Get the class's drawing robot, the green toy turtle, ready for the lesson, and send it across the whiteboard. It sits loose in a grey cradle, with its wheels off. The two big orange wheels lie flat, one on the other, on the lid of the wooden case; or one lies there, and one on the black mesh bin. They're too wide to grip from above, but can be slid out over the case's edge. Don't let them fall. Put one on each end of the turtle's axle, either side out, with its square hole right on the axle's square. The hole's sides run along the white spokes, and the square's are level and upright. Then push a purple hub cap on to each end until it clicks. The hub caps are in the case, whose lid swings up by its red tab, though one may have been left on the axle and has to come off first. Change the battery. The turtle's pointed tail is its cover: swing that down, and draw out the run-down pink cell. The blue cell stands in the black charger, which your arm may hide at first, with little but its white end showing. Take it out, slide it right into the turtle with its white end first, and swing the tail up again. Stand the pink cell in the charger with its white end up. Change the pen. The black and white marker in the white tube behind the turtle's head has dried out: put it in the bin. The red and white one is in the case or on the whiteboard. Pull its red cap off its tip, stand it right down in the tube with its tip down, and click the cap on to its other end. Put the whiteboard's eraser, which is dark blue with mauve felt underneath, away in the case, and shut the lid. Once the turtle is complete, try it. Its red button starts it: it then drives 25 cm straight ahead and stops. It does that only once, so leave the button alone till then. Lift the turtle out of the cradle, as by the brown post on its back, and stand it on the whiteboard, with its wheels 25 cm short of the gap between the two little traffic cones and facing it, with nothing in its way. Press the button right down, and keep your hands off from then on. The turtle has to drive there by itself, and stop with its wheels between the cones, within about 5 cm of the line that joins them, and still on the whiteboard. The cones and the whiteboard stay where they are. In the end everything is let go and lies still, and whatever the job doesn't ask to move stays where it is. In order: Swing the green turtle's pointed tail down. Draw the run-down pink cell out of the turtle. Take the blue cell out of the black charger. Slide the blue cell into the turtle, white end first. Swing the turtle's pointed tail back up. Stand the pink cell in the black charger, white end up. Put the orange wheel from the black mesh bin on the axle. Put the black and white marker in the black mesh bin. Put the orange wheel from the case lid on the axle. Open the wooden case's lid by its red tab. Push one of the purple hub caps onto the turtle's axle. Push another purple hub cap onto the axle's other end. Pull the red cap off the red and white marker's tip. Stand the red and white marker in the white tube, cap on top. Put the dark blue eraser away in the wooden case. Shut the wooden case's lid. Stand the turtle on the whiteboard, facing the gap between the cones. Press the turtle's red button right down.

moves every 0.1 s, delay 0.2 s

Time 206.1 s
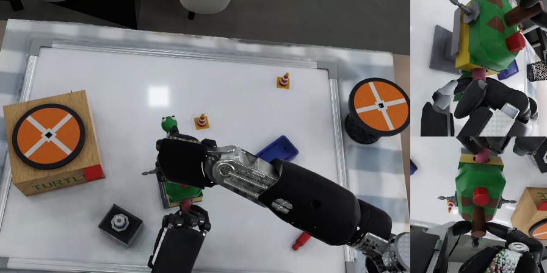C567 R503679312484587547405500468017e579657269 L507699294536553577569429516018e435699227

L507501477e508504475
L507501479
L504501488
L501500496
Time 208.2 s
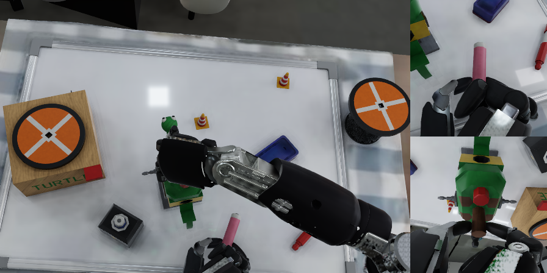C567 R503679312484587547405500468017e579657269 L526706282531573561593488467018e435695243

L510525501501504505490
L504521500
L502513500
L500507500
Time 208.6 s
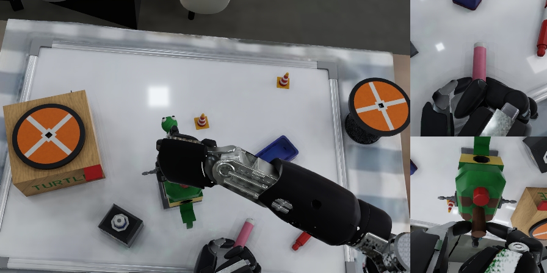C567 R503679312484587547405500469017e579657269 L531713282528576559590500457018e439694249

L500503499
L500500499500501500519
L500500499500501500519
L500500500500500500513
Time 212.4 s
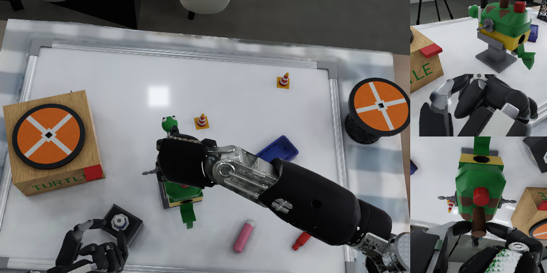C567 R503679312484587547405500469017e579657269 L474699287546534582587500451028e400663228

L503505505
L505509510
L506510511
L505510510
L503506506e505512497
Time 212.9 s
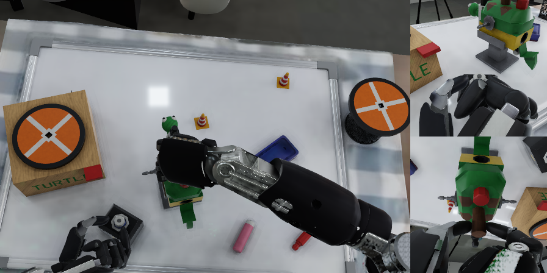C567 R503679312484587547405500469017e579657269 L475701288546534582587500451028e401665229

L502501502e503507494
L500500500499499500470
L500500499500500500470
L499500500500500500487
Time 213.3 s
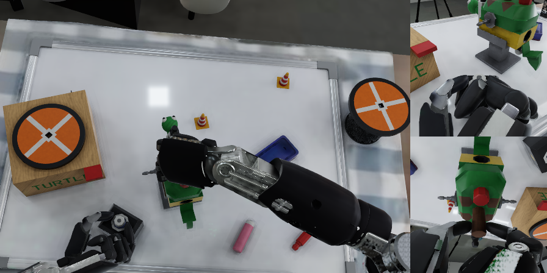C567 R503679312484587547405500469017e579657269 L477703291546534582587500451022e403669229

L499500500500500500487
L499500500500500500487
L499490500
L499480501
L499476501
L499476500
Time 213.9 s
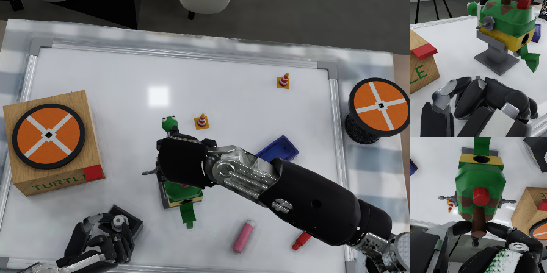C567 R503679312484587547405500469017e579657269 L477700291546534582587500451017e403667229

L499477500
L499479500e496490496
L499489500e498497495
L500498500
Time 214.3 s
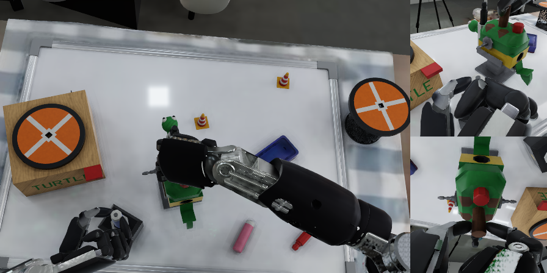C567 R503679312484587547405500469017e579657269 L477690291546534582587500451017e400662229

hold
hold
hold
L496496501492493501490
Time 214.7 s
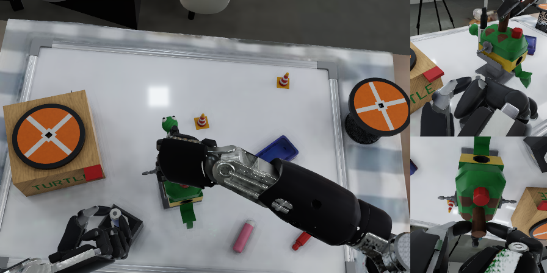C567 R503679312484587547405500469017e579657269 L477689291546535582587500451017e400661228

L491494502485487502490
L489494500482485502490
L489495500480485502490
L490496500480486502490
L490497500481487502490
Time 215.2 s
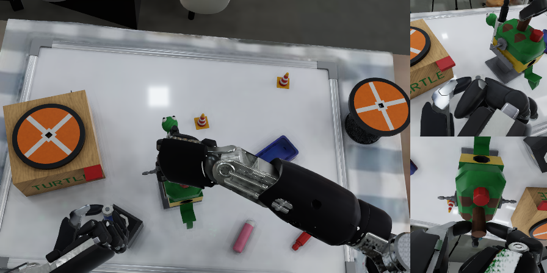C567 R503679312484587547405500469017e579657269 L473687292529554579595493470017e398656227

L491499500482489501490
L491500501483490501490
L490501502482490502490
L490502502480490502490
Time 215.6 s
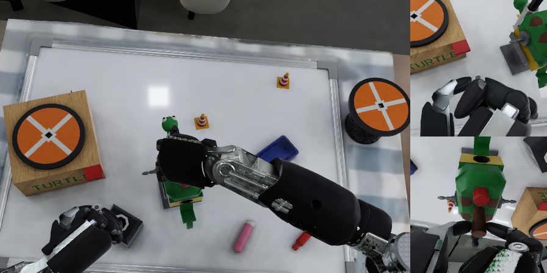C567 R503679312484587547405500469017e579657269 L469687292513576563599490491017e397651228

L490504502480492501490
L489505503480493501490
L488507503480494501490
L489508504481495501490
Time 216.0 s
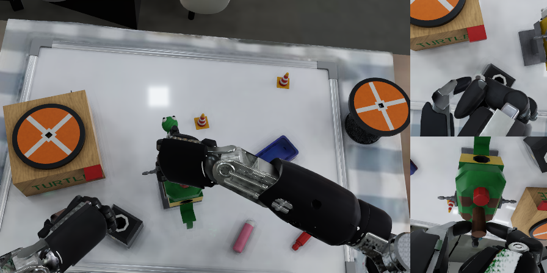C567 R503679312484587547405500469017e579657269 L464689292504593537600493507017e397649230

L488511504480497501490
L488513504481498499490e502499510
L487516504481500499490
L487519503480502499490
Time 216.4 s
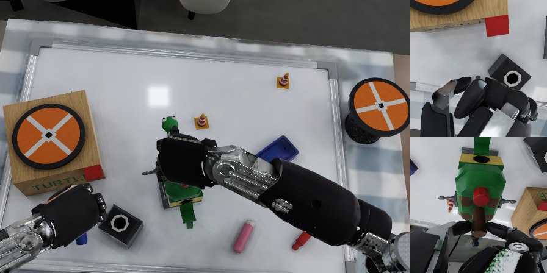C567 R503679312485587547405500469017e579657269 L460693293500599510599498514017e398649233

L486526504478504498490
L484533504477507497490
L490533503486504497490
L496531502494501498490
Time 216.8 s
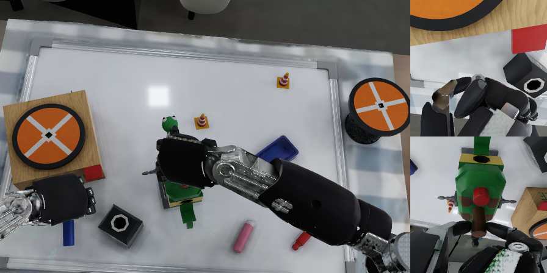C567 R503679312485587547405500469017e579657269 L454702294501598479599501510017e399651237

L499524500
L501515500
L501507500
L500502500
